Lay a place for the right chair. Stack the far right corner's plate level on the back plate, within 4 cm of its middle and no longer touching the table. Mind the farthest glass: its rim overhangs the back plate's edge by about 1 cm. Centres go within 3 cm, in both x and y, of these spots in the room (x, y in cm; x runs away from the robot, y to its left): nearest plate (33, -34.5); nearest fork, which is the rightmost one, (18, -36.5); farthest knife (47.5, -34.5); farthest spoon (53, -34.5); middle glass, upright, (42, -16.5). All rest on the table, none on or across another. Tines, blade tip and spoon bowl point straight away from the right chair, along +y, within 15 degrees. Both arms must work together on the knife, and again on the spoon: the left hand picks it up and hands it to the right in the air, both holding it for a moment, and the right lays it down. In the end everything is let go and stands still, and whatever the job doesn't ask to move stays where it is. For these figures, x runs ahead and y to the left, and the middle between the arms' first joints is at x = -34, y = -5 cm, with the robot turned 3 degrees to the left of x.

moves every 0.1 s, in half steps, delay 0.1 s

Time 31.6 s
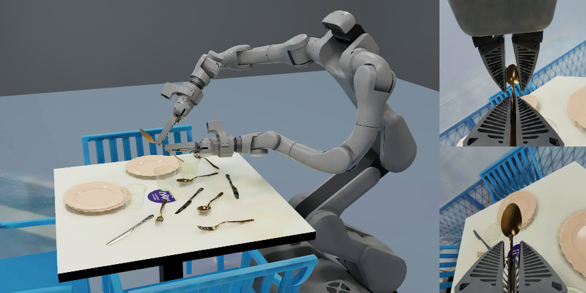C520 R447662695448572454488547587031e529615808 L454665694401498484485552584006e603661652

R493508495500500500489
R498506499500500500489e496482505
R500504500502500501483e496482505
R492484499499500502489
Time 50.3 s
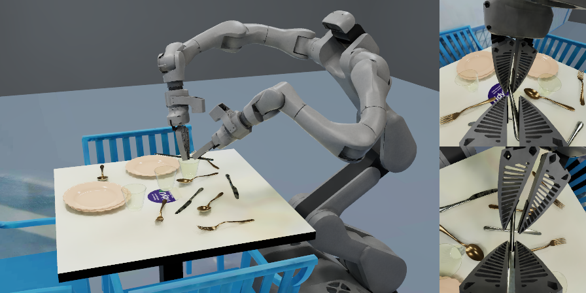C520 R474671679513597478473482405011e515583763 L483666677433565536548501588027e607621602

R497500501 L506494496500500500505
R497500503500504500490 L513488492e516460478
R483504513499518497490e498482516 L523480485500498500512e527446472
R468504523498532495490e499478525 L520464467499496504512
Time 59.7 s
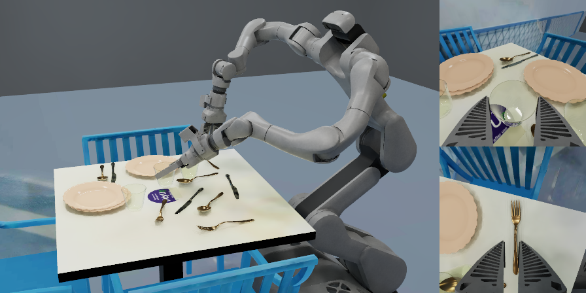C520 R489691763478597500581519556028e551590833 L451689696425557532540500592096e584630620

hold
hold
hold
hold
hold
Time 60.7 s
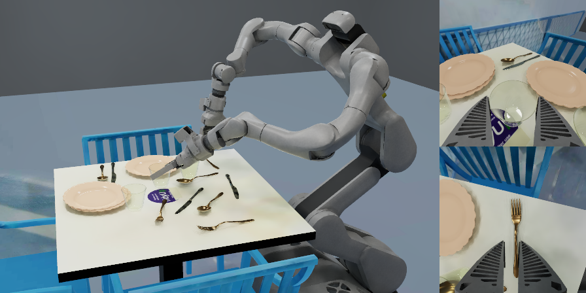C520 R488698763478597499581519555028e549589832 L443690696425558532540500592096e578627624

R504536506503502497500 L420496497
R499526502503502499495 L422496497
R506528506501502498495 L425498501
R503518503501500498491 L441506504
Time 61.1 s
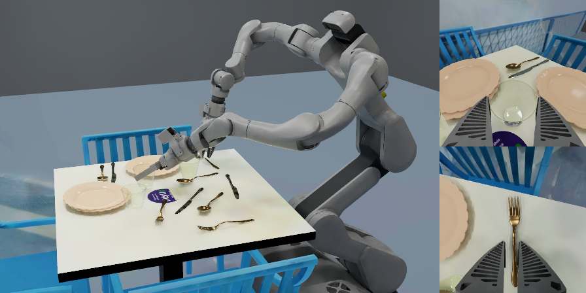C520 R489703764479598501582518555022e547591831 L429691695425558532540500592096e569621632

R499510502500500500491 L455512507
R502508501500500500491 L476514506
R502504501500500500494 L490512505e496506518
R500496500500500500495 L497508501499500502514
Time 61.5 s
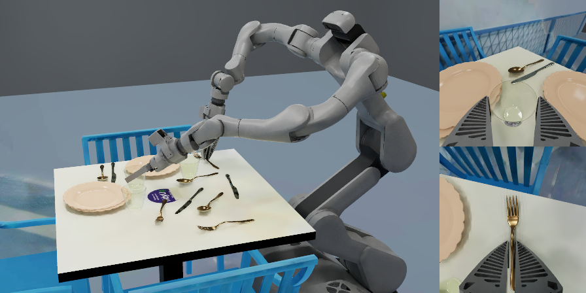C520 R489704764479598500582517555007e547592831 L422692696424557532539500592097e564618639

R500492500500500500495 L503514503
R498472499500500500495 L506510500501500498521
R499456497500498500495 L503504497500500500513
R496458494499498502495 L518494492500500500507
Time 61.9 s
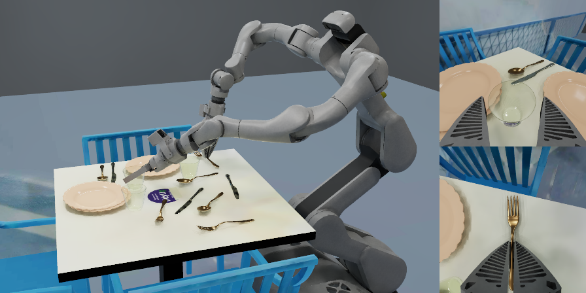C520 R489700765480598501582516555006e548591831 L423692697424557533539500592119e565619638

R496466494499500502506 L531486484
R497482497 L547478475
R496492499 L556472469
R498496499 L561464467
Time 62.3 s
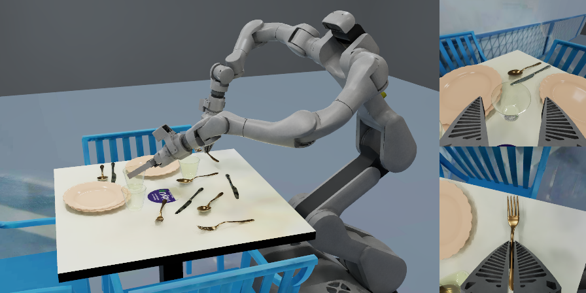C520 R489696764480598501582517555006e549591832 L430685694424556533539500592119e571622630

Re496484499 L563460465
Re496484499 L568446465
R489492496 L572438464
R496498501 L558450470
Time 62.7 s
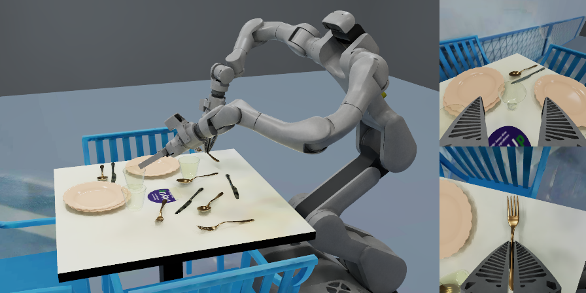C520 R488695764479598500582518555006e548590832 L443670688424556533539499592119e580623619

R504506506 L544470478
R503504503 L524492487
L511506493
L503512497
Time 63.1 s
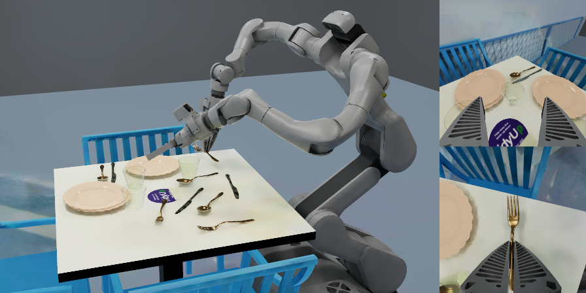C520 R488696764479598501582517555006e548590832 L447666686424556533539500592119e583623616

L503510497
L503510497
L503510497
L503508499
L503506499
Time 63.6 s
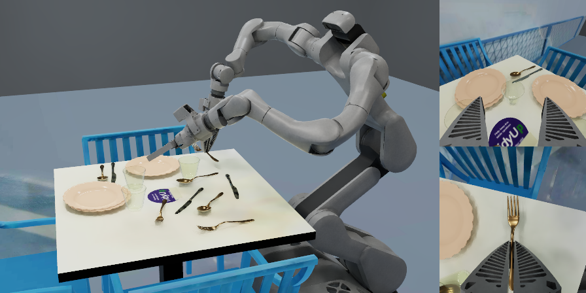C520 R488696764479598501582517555006e548589832 L447667686424556533539500592119e583623616

L501504498
hold
hold
hold
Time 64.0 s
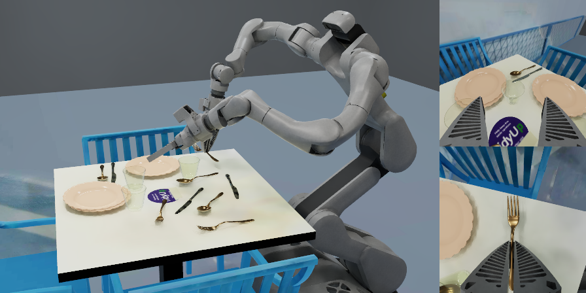C520 R489696764479598501581517556006e550590832 L447667685424557532539500592119e583623616

hold
R498500499500486500490
R498498499500472500495
R493492495499446502495
R489490494499428502495
R482482491497418503495
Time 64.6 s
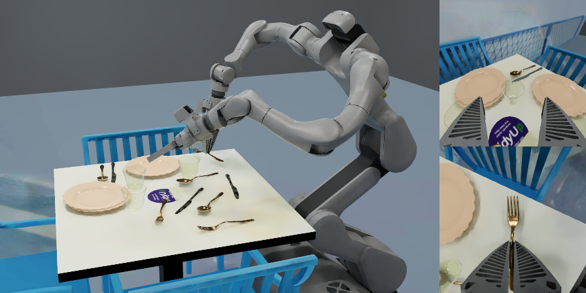C520 R490697764481598495560516579006e554591834 L447667685424557532539500592119e583623616

R479480493497416503495
R475476493497412503495e469440491
R485486501501412503495e450430480
R488496509504414501495
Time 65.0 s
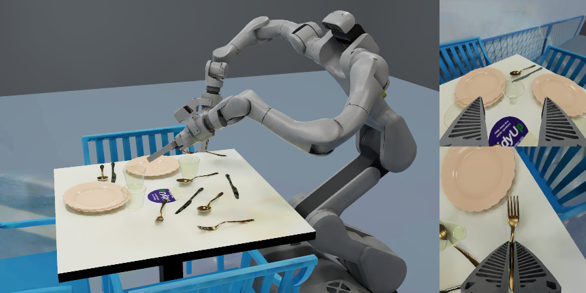C520 R485693762485597482505519598006e551585833 L447667685424557532539500592119e583623616

R495508509505416498495
R497514514506416496495
R500518513506418496495e439496450
R498518512506418496495e445504452
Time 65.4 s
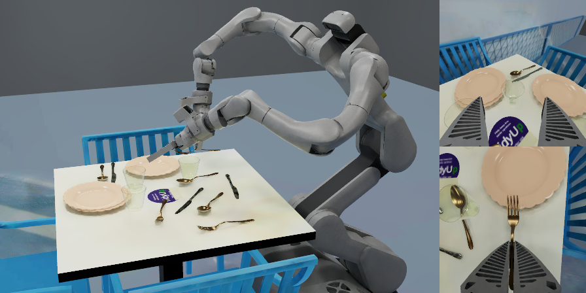C520 R480693761497597477443518581006e539577824 L447667685424557532539500592119e583623616

R499520508506418494495
R490516505506414496495
R478510496503408499495
R474512497503406499495
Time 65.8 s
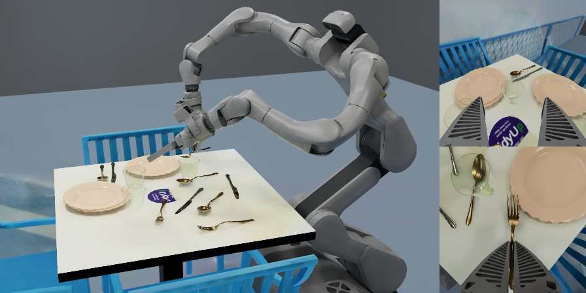C520 R477694762509598480412517544006e531576816 L447667685424557532539500592119e583623616

R472512494503412499495e462518452
R470516494501418498495e465530455
R476522496501422498495
R482532498501442498495
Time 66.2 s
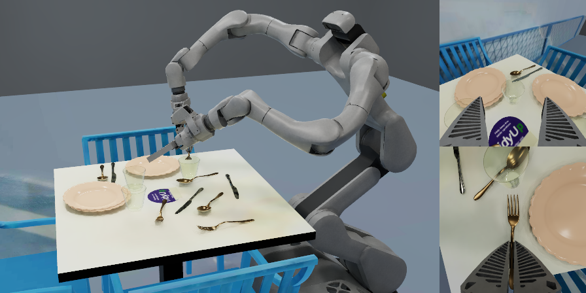C520 R470696762519598490403517483006e524579806 L447667685424557532539500592119e583623616

R489540494501460498495
R498540499501480498514
R503534499500494500500
R502520501500498500518
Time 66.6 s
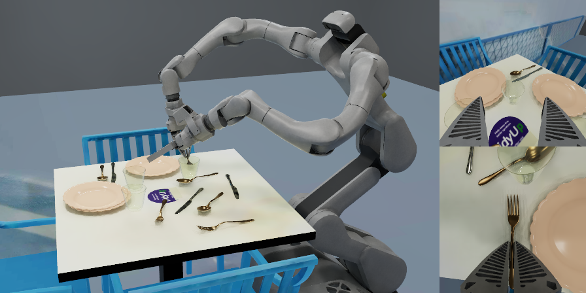C520 R469702761520598493406517471018e522583802 L447667685424557532539500592119e583623616

R502512501500498500508
R500498500500500500506
R498486499
R491456501e501470496
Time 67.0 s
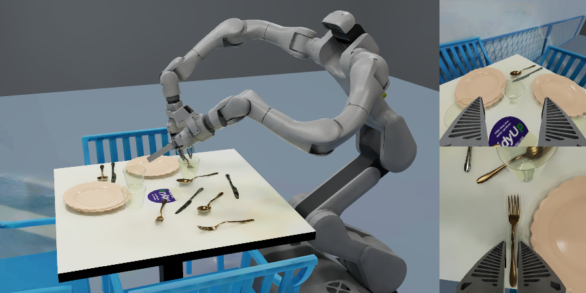C520 R469702761520598493406518471025e522582802 L447667685424557532539500592119e583623616

R486432503e503458497
R474400501
R471386502
R475406504
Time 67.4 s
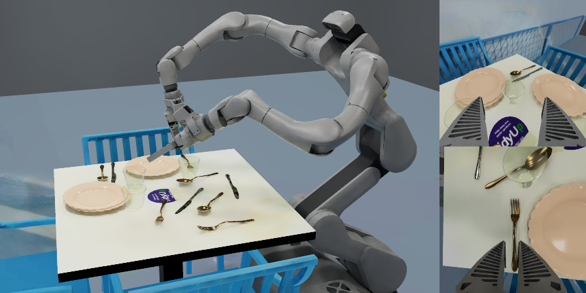C520 R466685763521597493406518471025e522576802 L447667685424557532539500592119e583623616

R480430501
R490464498
R493486495
R498498495
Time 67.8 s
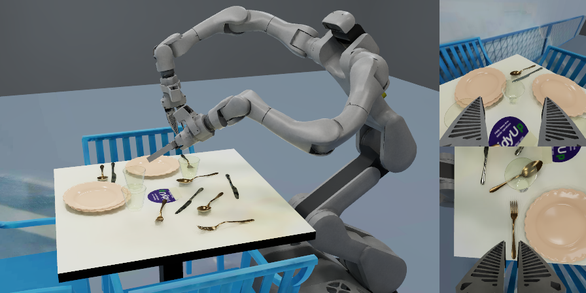C520 R464676764520598493406518471025e523572802 L447667685424557532539500592119e583623616

R499498496
R499500496
R499500496
hold
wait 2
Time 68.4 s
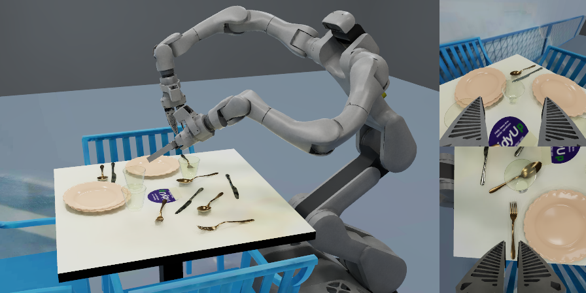C520 R464676763520598493406517471025e523572802 L447667685424557532539500592119e583623616

hold
hold
hold
hold
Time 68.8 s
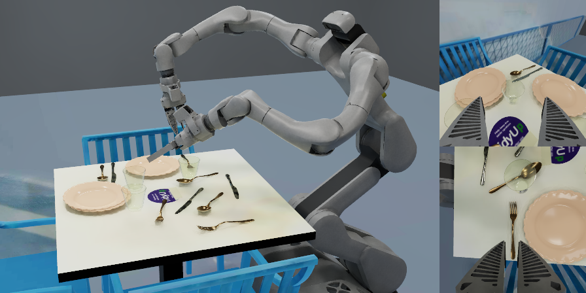C520 R464676763520598493406517471025e523572802 L447667685424557532539500592119e583623616

hold
hold
hold
hold
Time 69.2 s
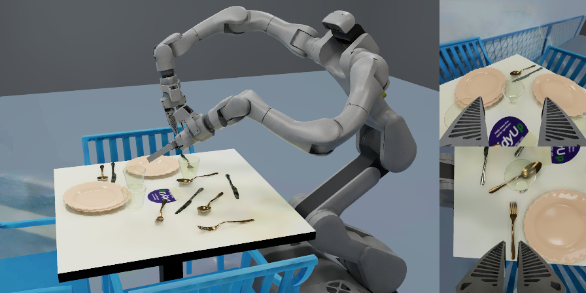C520 R464676763520598493406517471025e523572802 L447667685424557532539500592119e583623616

hold
hold
hold
hold
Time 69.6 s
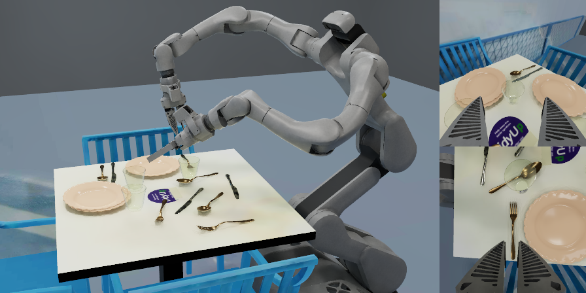C520 R464676763520598493406517471025e523572802 L447667685424557532539500592119e583623616

done
